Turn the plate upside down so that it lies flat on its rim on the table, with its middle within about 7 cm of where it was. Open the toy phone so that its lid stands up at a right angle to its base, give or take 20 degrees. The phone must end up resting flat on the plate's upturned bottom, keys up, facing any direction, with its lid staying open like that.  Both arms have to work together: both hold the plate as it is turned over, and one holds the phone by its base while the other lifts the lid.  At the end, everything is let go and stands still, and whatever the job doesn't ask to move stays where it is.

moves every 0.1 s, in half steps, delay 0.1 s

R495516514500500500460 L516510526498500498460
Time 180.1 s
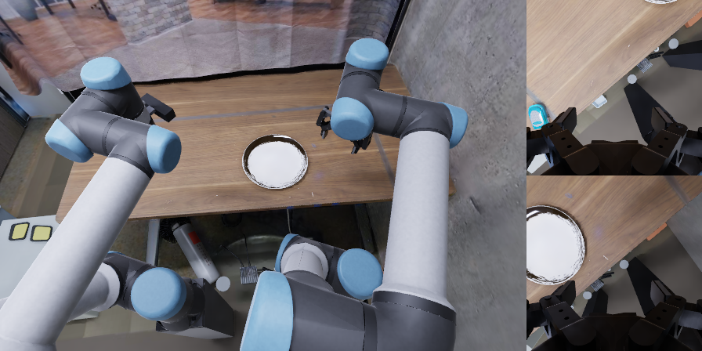C558 R549662375502600503581500441085 L425662363502600501580499440085

R488532525500500500460 L531520553499498494460
R480560544500500500460 L556544592492494481460
R472586560 L575564623485492468490
R467610573500500502460 L587584645478488454460
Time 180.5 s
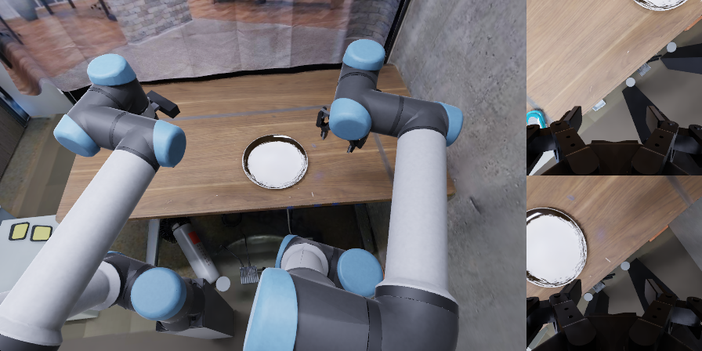C558 R548664378502600503581500441065 L428664369505600500580496440066

R465626579500500502473 L594600657471486445472
R466640581508494523485 L594612661467484439485
R469646579516488544485 L592622661466484437485
R475652570526482565495 L590630657464484436494
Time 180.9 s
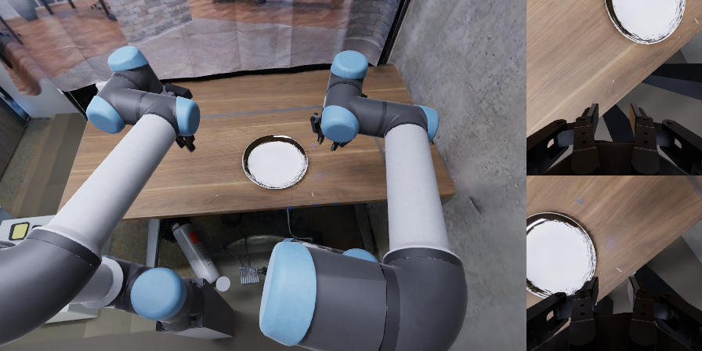C558 R544678388499600505581503441033 L439675386526596490580473446034

R484656561533478579500 L588636655462484436500
R498656544540476588500 L587642649462484436500
R509656531546476593500 L585648646460484436500
R517652514550478591500 L584656638460484436500
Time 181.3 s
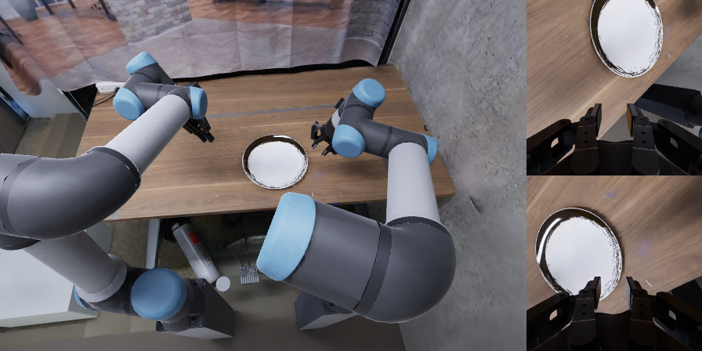C558 R542696396469594515580534451030 L450690405551583478572445458030

R520646500552480589500 L582662632458486438500
R515632493549486579500 L578662614465488449500
R509620491544490570500 L573662597472492459500
R499600492533494551500 L560646570480494472500
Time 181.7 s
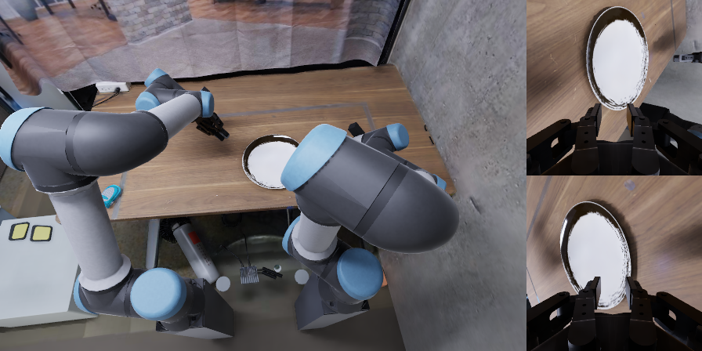C558 R544714397436572526565569468030 L461708421571564470557423472030

R492584495523496536500 L550630545488496483500
R490560495512498523500 L534592525493498491500
R490538497507500513500 L523562512
R492522495503500508500 L514536505
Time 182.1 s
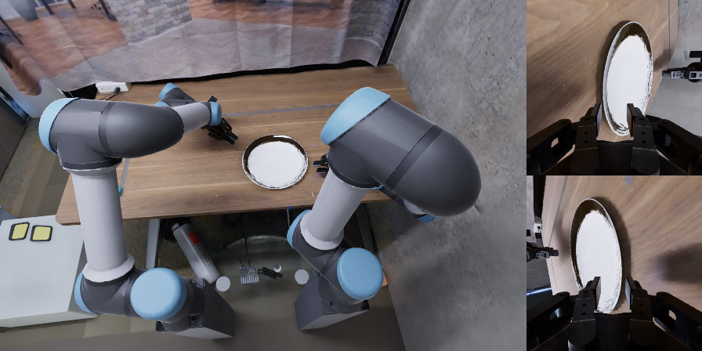C558 R544724397424557532552582478030 L467723428577555468550416478030

R494512495 L506520501
R496508496 L504512498
R496504496 L502508498
R496504498 L502504498
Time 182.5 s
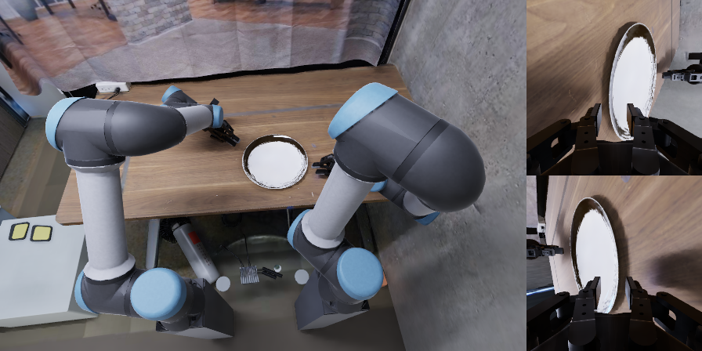C558 R544726397423554533550584479030 L468726429577554467550416479030

R496502498
hold
hold
hold
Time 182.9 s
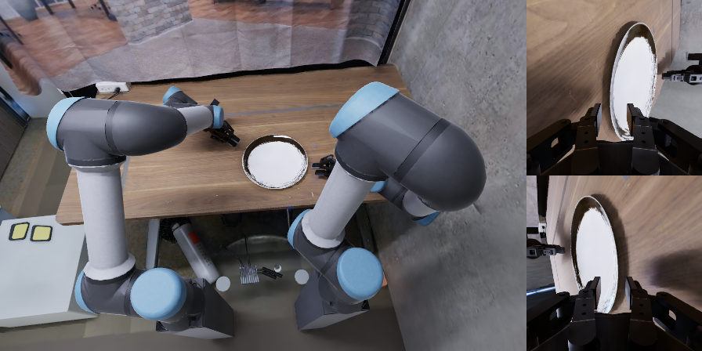C558 R543727396422554533550584479030 L468727428577554467550416479030

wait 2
R502510502500500498490 L500512500500500500490
R502522502500500498490 L502524500500500500490
R489534507500500498490 L515536493500500500490
R475542512 L529544489
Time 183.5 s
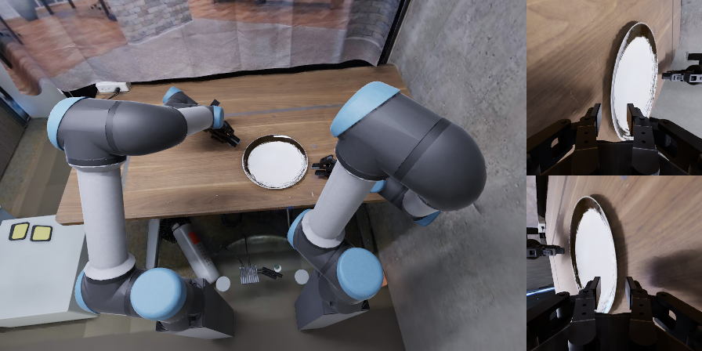C558 R543728397423554533550584479026 L468728428577554467550416479027

R456536516 L546538482
R444526521 L556528477
R444516521 L557518475
R446508521 L552510477
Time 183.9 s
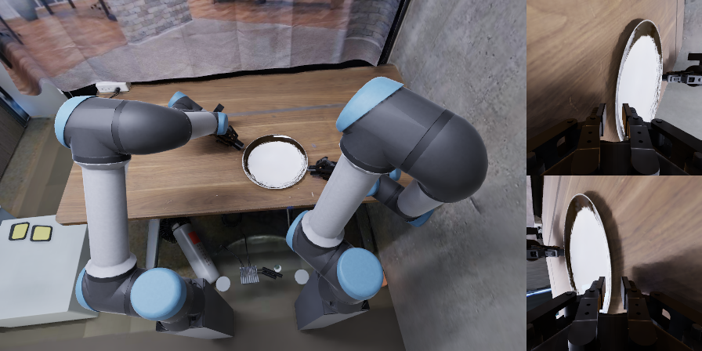C558 R539732399423555533550584479020 L473732427577554467550416479020

R461504514 L538506483
R473502510 L525502488
R486502505 L514498495
R492502501 L506496497
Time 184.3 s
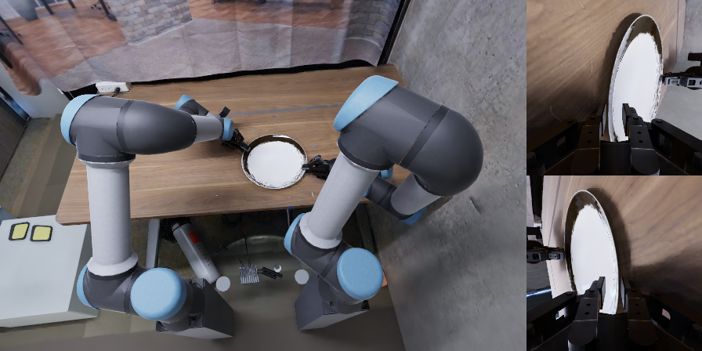C558 R534733401423555533550584479020 L478733424577554467550416480020

R496500500498500500481 L504494498502500500480
R498500500498500500481 L502494500502500500480
R498500500498500500481 L500494500502500500480
L500494502
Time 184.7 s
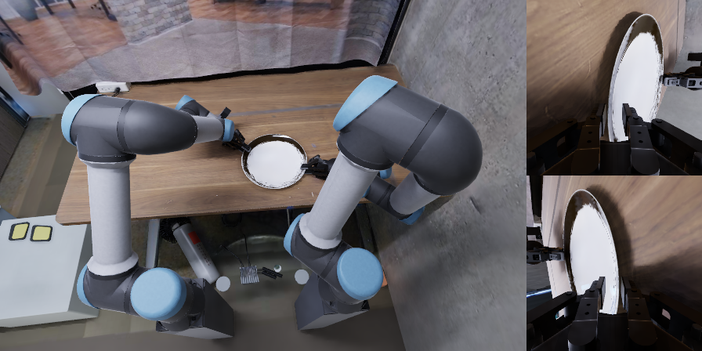C558 R534733401423555533550584478014 L479733424577554467550416480015

R500498500500498500493 L500496502502500500491
R500498500500498500494 L500498502500500500493
R500498500502498500494 L500498500500500500493
R500498500502500500494 L500500500500500500493
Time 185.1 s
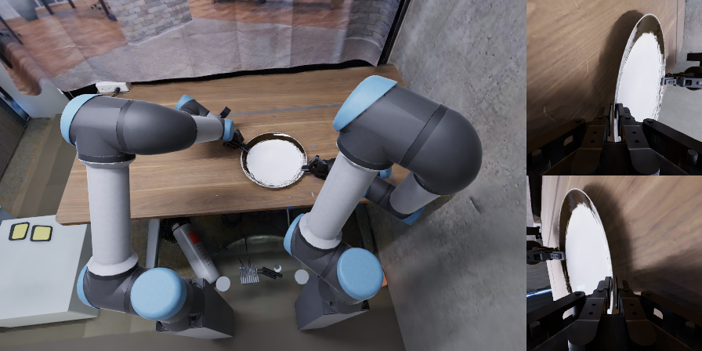C558 R534733401423555533550584478006 L478733424577554467550416479007

hold
R504484500505500507494 L498484502497500492493
R506470501507500515494 L494470501493500485493
R506436501515500532494 L496436502487500469493
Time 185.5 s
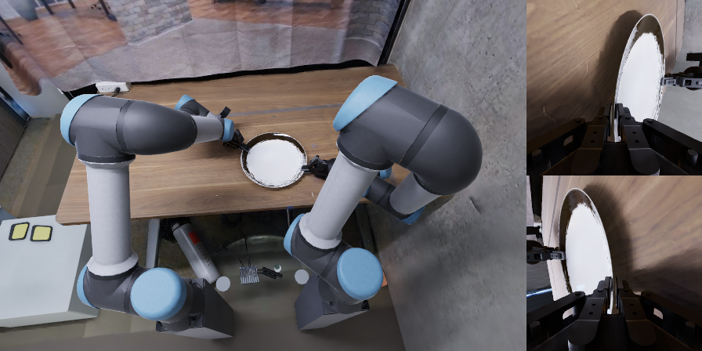C558 R534732401422554533549584479006 L478732424578554467550416479007

R506406503520500546494 L496406504480500454493
R506374503527500559494 L496376504475500439494
R506350503530502567495 L495360506474500435495
R506376505525502553495 L497382508477498446495
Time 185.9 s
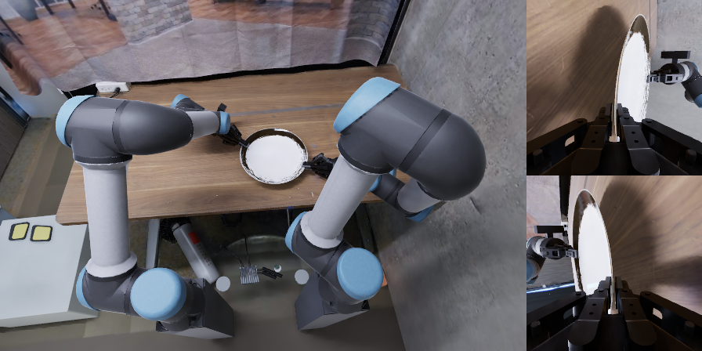C558 R533723400414538535534593485005 L478723423585538463535407485006

R506372505521504552495 L497380508475496449494
R508368505517504552495 L497386508474496453493
R506396503512504541494 L497406508477496464491
R506410503486504543494 L497418506458494480491
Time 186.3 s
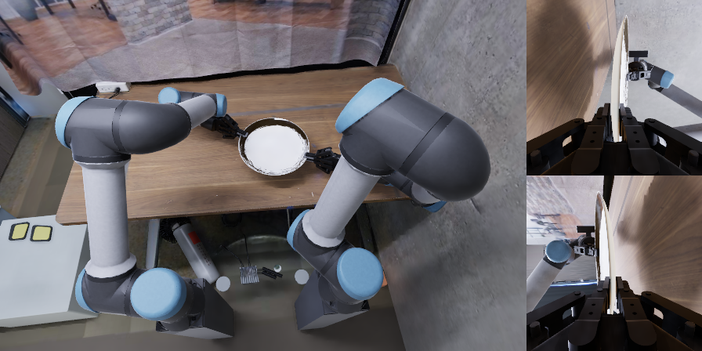C558 R534709400408514538512599493007 L478708424590515460514401495010

R506426503462506545493 L497428506438492496490
R506448503419506553493 L497450506402492521490
R506466503384504560492 L497470506372494542490
R504480502355504567492 L498486504348496558490
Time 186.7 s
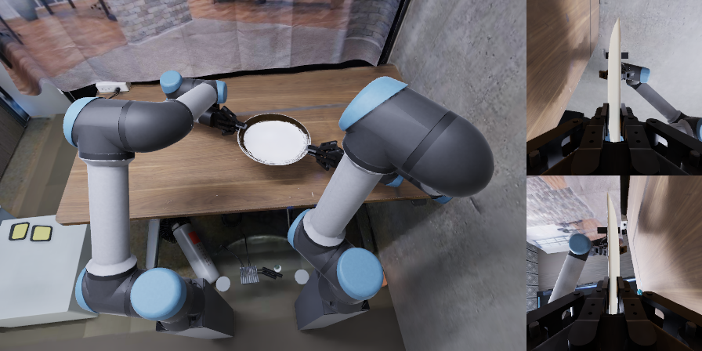C558 R534699400408502538493598479008 L478699424592502460511402519012

R504490502337502571492 L498496504333498567490
R504496502329502573492 L498502504327498572490
R504498502322502574492 L498504504322498576490
R504498502318502576492 L498506504316498577490
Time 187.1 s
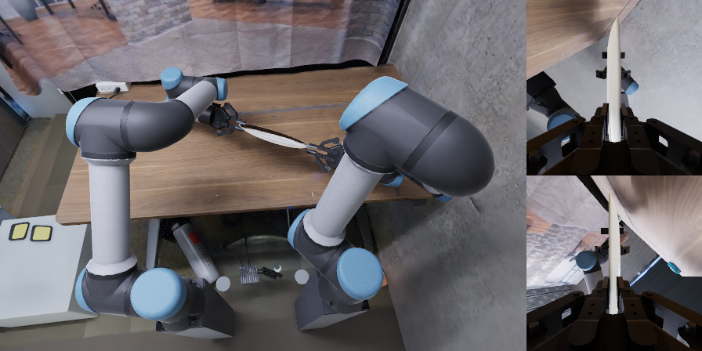C558 R534698400408500539470562428008 L478697424592500460531438572013

R504498502312502579492 L498506502312498579490
R504498502306502581492 L498506502306498583490
R504498502301502584492 L498506502299498584490
R504498502295502586492 L498506502293498587490
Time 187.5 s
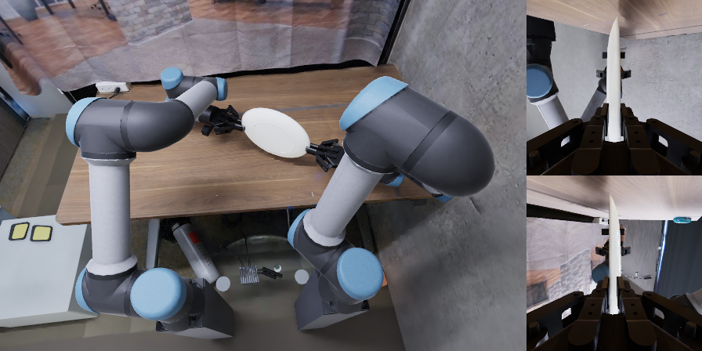C558 R534698400408500539461497408008 L478697424592500461539503592012

R504498502289502589492 L498506502289500589490
R504498502291502587492 L498506502291500589490
R504500502293502587492 L496506502291500587490
R504510502319504572492 L498518502320498580490
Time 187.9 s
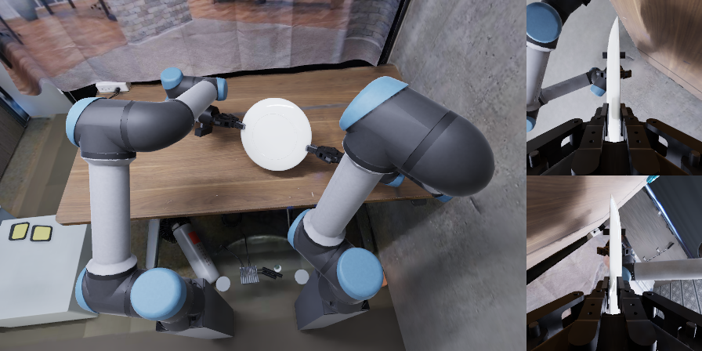C558 R534698400408500539471432432009 L478697424592500461529567568012

R504520502342504558492 L498528502347496574490
R504540502376506535491 L498550500387494566490
R502558502409506512491 L498566500424494557490
R502574502437506488515 L500582498461494555514
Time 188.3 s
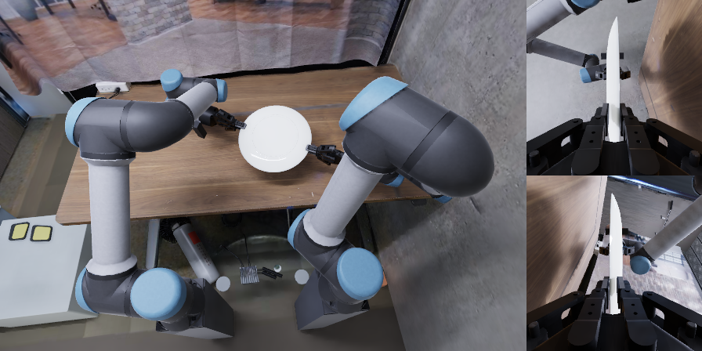C558 R534700400408503539490402484009 L478699424592502461506598519012

R500586504458504472515 L500592498485496553512
R498594504469504461515 L504600498503496553511
R496598504474502453514 L506604497513498553510
R494600503477502450521 L508606497519498554520
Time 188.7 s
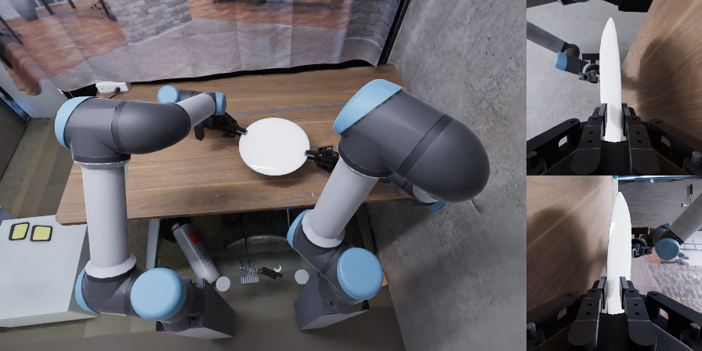C558 R534710401409519538482402507020 L478709424590518461484598508021

R493600505479502448513 L508608497521498554512
R493592505480502452513 L508598499521498550513
R493586505482502454513 L508590499520498546513
R496570504485502464500 L506574499517498536500
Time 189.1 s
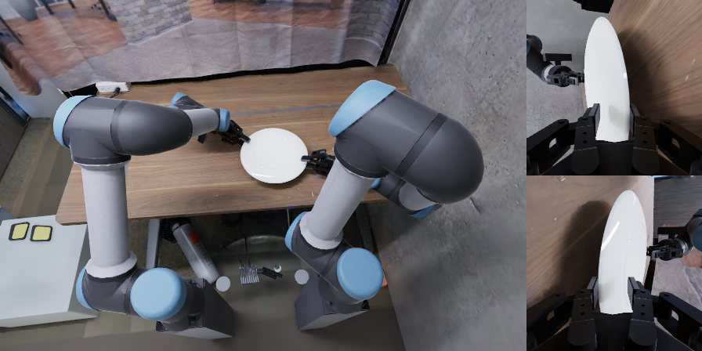C558 R533722401416541535462409516036 L479722424584540463463592516035

R498556504489502471500 L504558500513498529500
R498538502494502481500 L502540500508498519500
R500524500497500490500 L500524500505500511500
R500512500499500494500 L500514500501500506500
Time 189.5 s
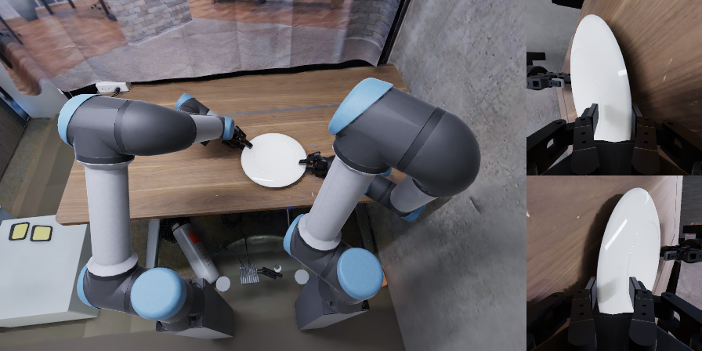C558 R532729402422553533451415521037 L480729423578553467452585521037

R500506500 L500508500
L500504500
L500504500
hold
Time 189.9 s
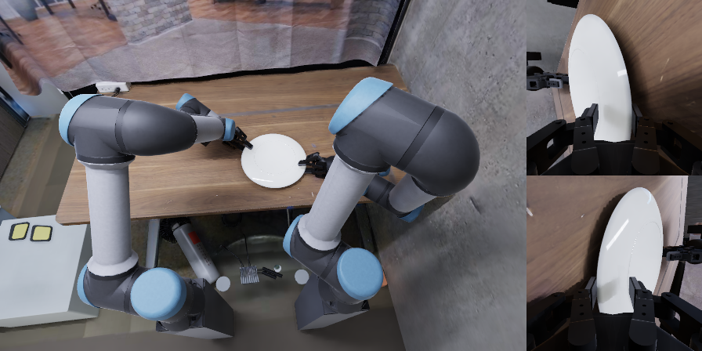C558 R532731402423555533449416521037 L480730423577554467450584521037

hold
R506500497 L492502503
R513500493 L485502507
R525500488 L475502512
R534498485 L466502515
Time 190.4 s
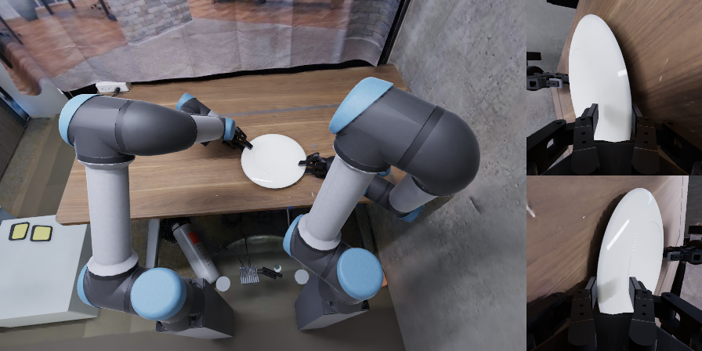C558 R533731401423555532449416521037 L480730424577555467450584521037

R546490482 L454494520
R554484479 L446488523
R550452484504498496500 L434458518
R541422490507496493500 L427430511
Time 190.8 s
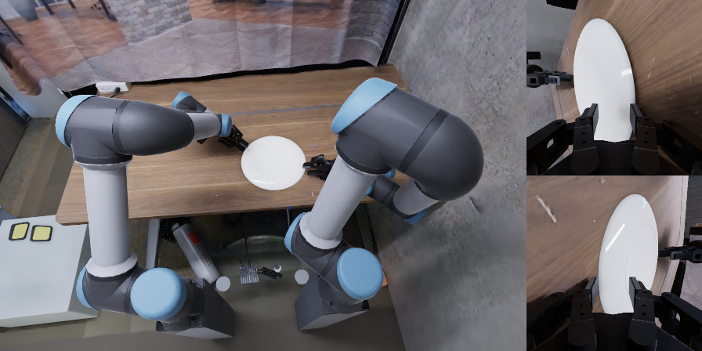C558 R537730399423555532450416521037 L475730426577555467450584521037

R526404500521480472535 L396410494499502506535
R513396507536464453535 L367396482499504512535
R501402514546448436535 L338404467497510530535
R490410519553436425535 L317414455496514544535
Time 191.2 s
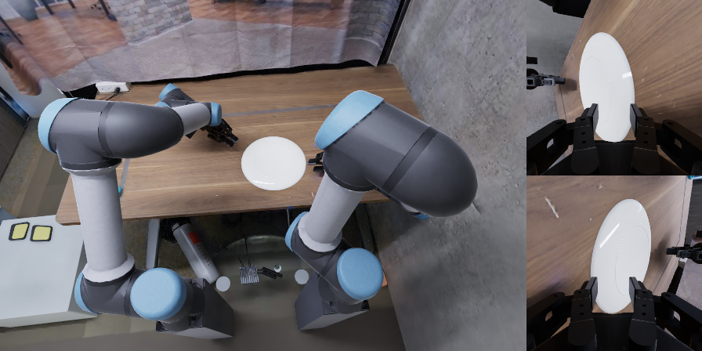C558 R540721398426560531441420512043 L464721425575556466448583521043

R482420524554426421523 L302430448493520558524
R475426530554420419508 L295442441490522565509
R467434535550414420500 L289456436489526571500
R460438539545410422500 L287464434487526573500
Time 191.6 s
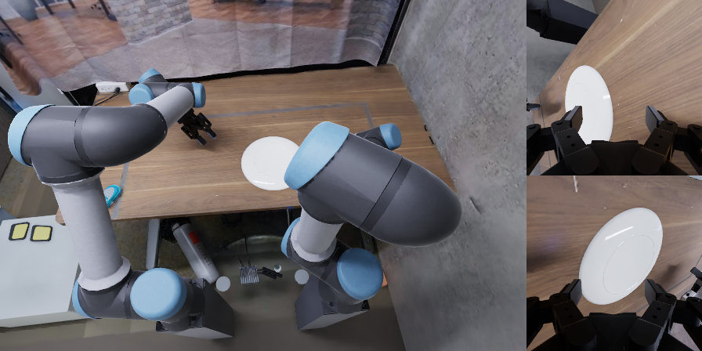C558 R538712400439575525421444477072 L442713420559570459433570523072

R454444540541406423500 L285474434487528575500
R450448542535402425500 L283480432485526575500
R446454541529398428500 L284488430483526575500
R442460543525396430500 L286494430483526575500
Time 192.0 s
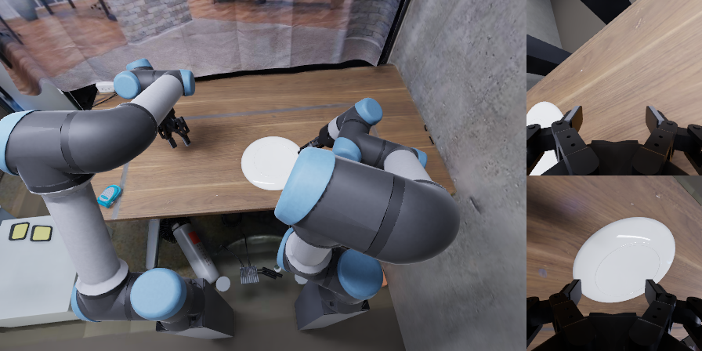C558 R533706404457588519425476439072 L417711411530581449417548528072

R440468541518394433500 L286502428481528575500
R436472540512392435500 L288508426481528575500
R434478536506390438500 L290520422481526573500
R433484534500390440500 L294528421482526569500
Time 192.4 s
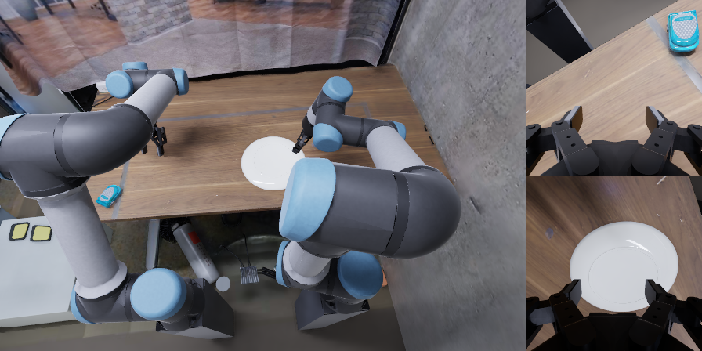C558 R526703409477597511455500411072 L391711403498581441409523535072

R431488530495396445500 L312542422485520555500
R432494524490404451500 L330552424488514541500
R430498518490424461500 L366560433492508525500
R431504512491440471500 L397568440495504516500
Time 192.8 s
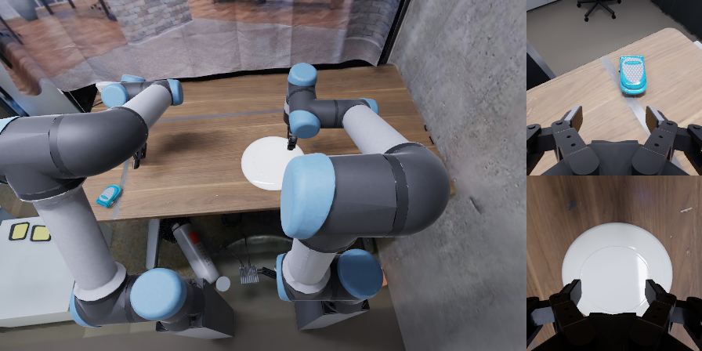C558 R518702412497600504497504400072 L369716394473573438410504543072

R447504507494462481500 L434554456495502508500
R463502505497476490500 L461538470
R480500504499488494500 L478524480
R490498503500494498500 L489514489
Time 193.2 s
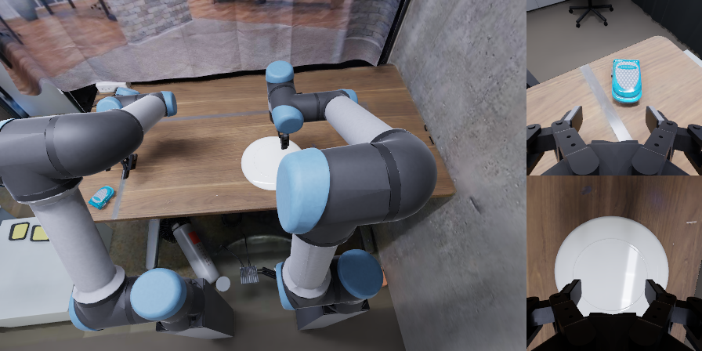C558 R511703413506600501517500401072 L359722389469571437410500544072

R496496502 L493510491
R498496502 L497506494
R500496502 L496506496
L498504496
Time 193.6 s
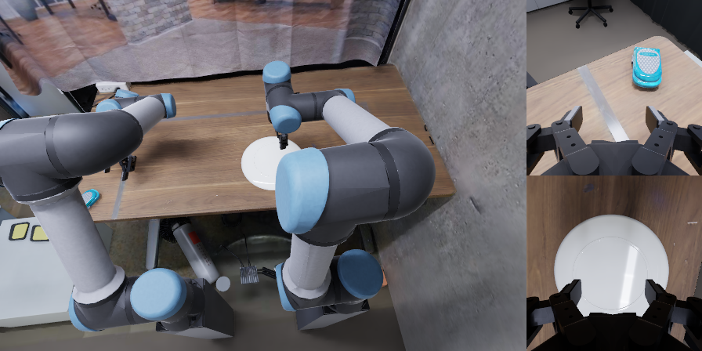C558 R510703413507600502519500402072 L358723388469571436410500544072

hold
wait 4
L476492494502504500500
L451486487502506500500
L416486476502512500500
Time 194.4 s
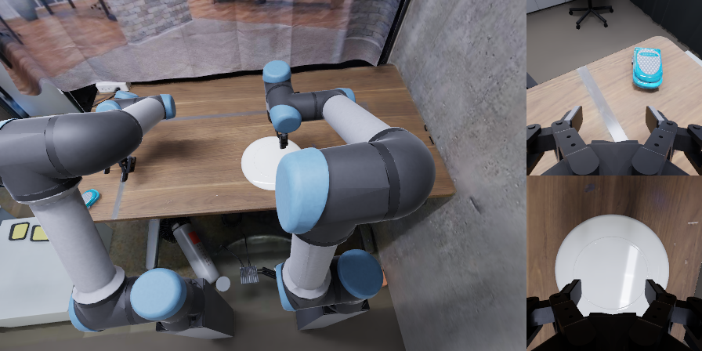C558 R510702413507600502519500402072 L357723387469570436410500544072

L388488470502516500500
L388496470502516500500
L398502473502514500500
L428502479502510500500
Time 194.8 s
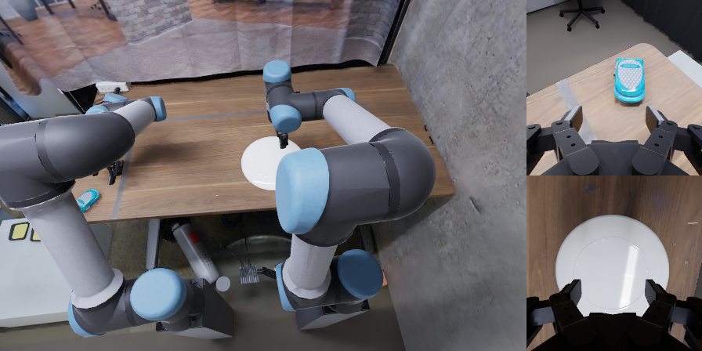C558 R510702413507600502519500402072 L346723384465571438413500549072

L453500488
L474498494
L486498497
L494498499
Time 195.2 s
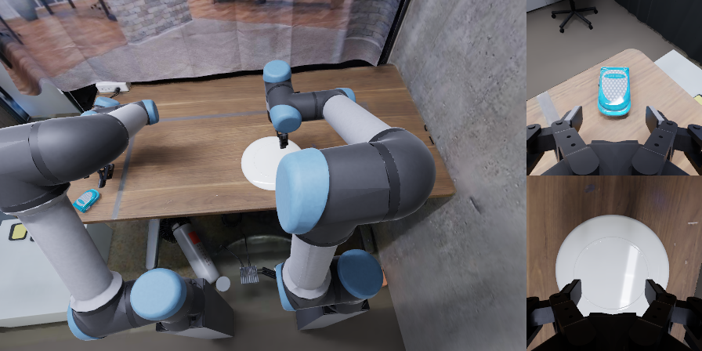C558 R510702413507600502519500402072 L339723382463571440415500552072

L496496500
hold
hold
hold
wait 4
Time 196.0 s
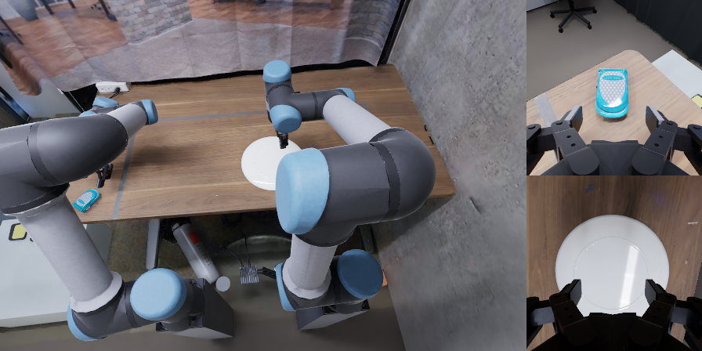C558 R510702413507600502519500402072 L338723382463571440415500552072

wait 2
L499510494
L495520488
L490538477498502500500
L485552468498504500500
L481560464
L477564462
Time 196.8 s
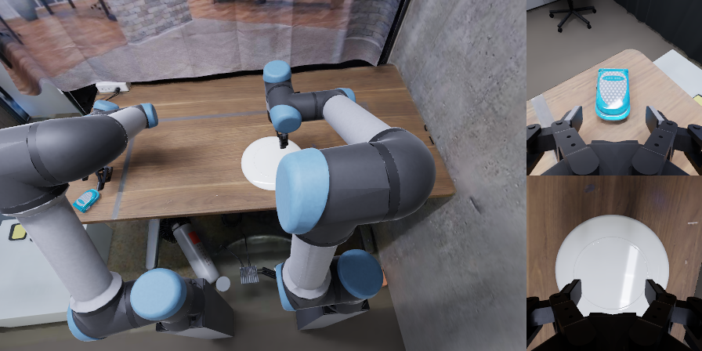C558 R510702413507600502519500402072 L338726380463571440415500553072

L479556464
L481548468
L486534477
L491524485
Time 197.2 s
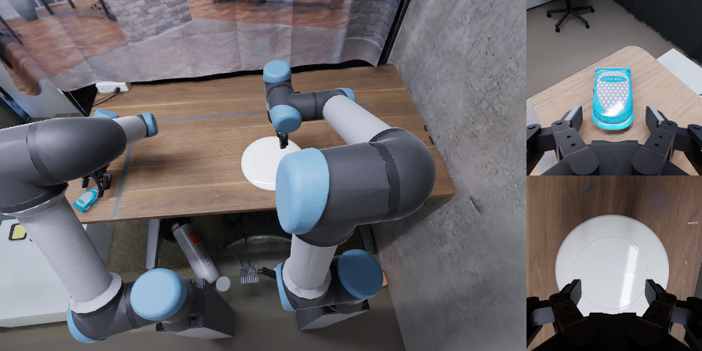C558 R510702413507600502519500402072 L335732376462571441416500554072

L495516489498500500490
L497514494498500500490
L499510494500500500490
L498506496
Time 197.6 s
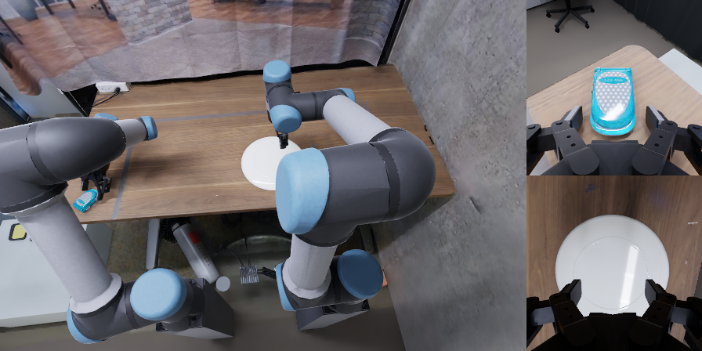C558 R510702413507600502519500402072 L334734375462571440416500554068

L500502500500500500460
L502498502500500500460
L502498502500500500460
L502496502500500500460
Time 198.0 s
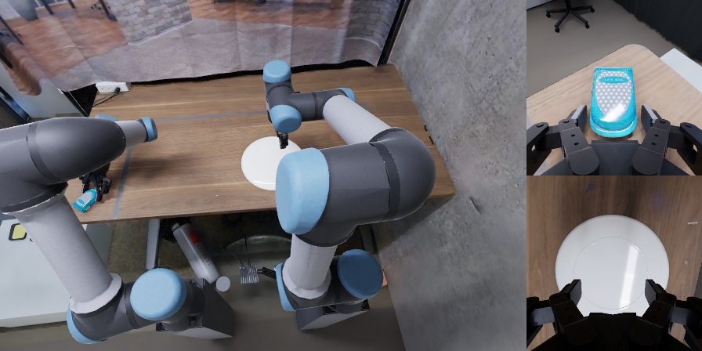C558 R510702413507600502519500402072 L334735374462571440416500554056

L502496504500500500460
L502496504500500500460
L502496504500500500460
L502498504500500500460
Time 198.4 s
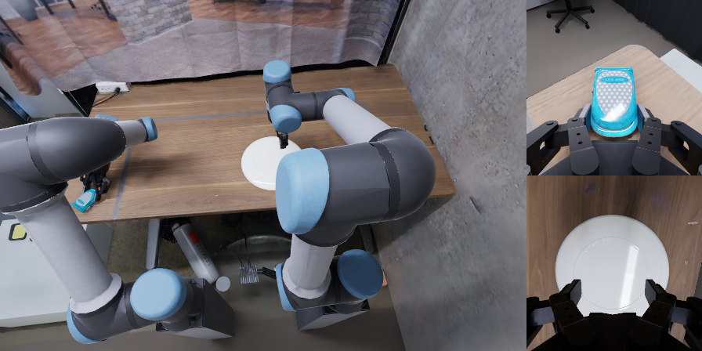C558 R510702413507600502519500402072 L334735374462571440416500554049

hold
L520472506
L535446509
L583426518506494501490
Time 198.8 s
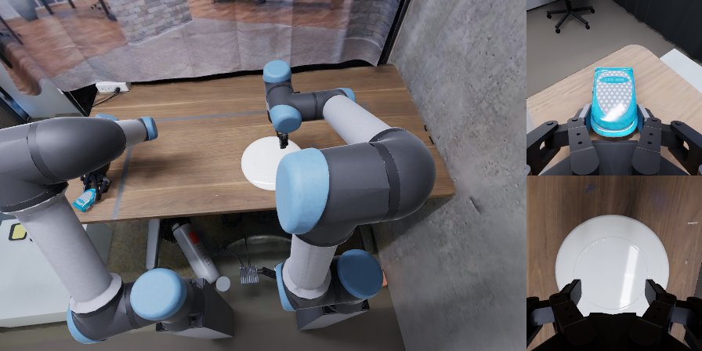C558 R510702413507600502519500402072 L335734374462570440416501554049

L624414527514486501490
L663420537530466503490
L689430541544446504490
L705444543554424503490
